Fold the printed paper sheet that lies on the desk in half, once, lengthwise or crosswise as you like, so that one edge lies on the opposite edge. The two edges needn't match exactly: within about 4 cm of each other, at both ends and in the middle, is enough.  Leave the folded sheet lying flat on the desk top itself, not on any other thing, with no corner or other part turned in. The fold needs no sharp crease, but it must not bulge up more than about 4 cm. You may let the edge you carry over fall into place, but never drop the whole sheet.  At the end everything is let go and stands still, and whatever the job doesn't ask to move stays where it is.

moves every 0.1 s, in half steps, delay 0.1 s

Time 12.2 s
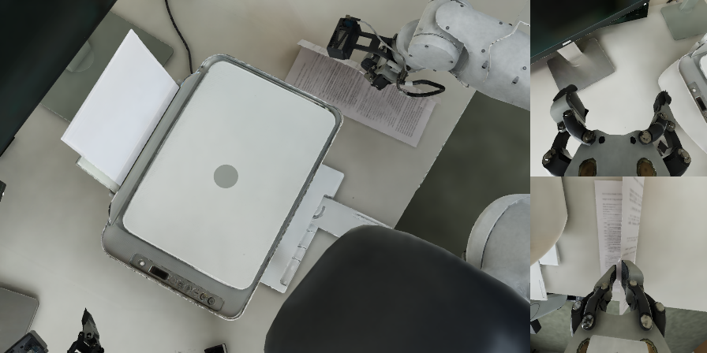C574 R547790381467594512538501593008e631721328 L417766259445558560573499569120e486751154

R497512488
R497514488
R497512488
R496510491
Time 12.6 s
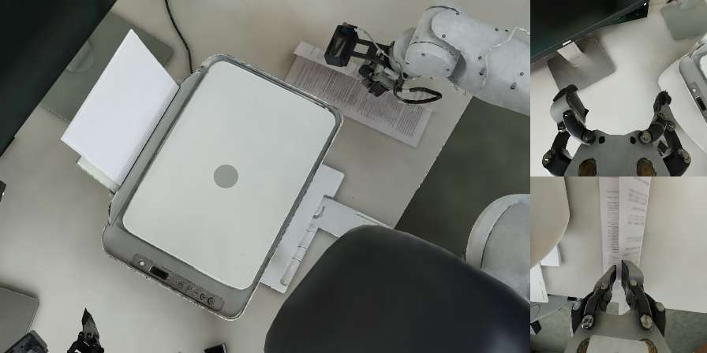C574 R546792379467594512538501593008e631721328 L417766259445558560573499569120e486751154

R496510491
R497508492
R497506492
R498506494
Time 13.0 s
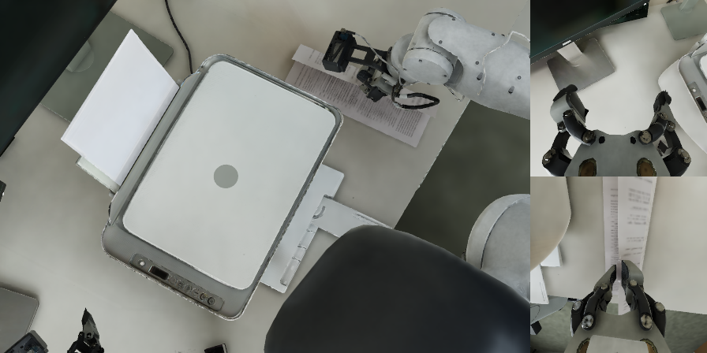C574 R545794377467594512538501593008e631722328 L417766259445558560573499569120e486751154

R497508492
R497508492
R497506492
R498506494
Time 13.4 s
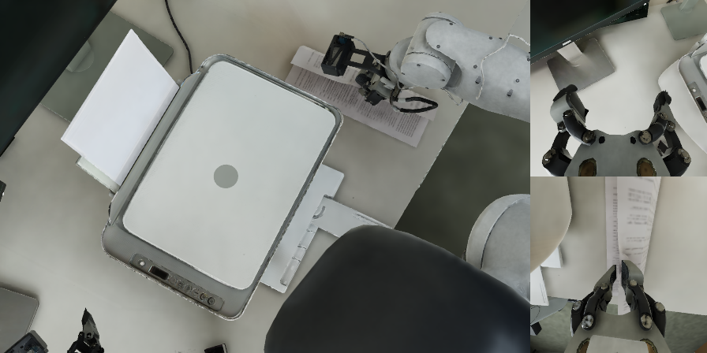C574 R545795376467594512538501593008e631722328 L417766259445558560573499569120e486751154

R497506495
R497508492
R497506492
R497504495
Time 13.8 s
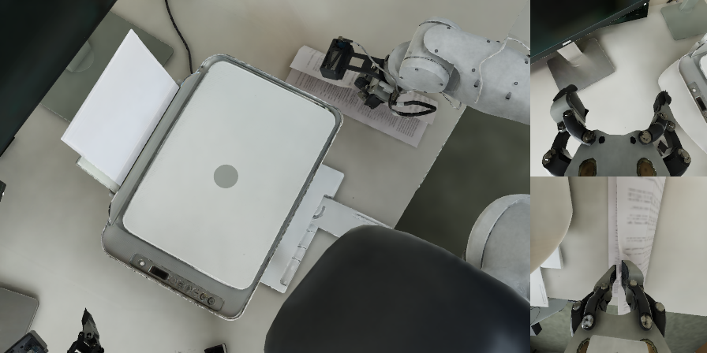C574 R545796375468594512538501593008e631722327 L417766259445558560573499569120e486751154

R498504497
hold
hold
hold
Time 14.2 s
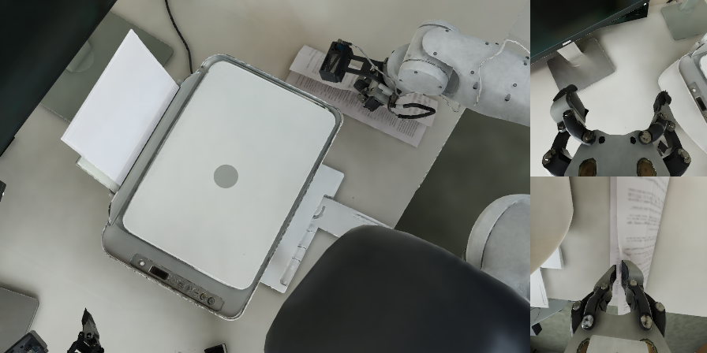C574 R544797374468594512538501593008e631722327 L417766259445558560573499569120e486751154

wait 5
R500498500500500500527
R500496500500500500527
R500490500500500500522
R501486502500500500505
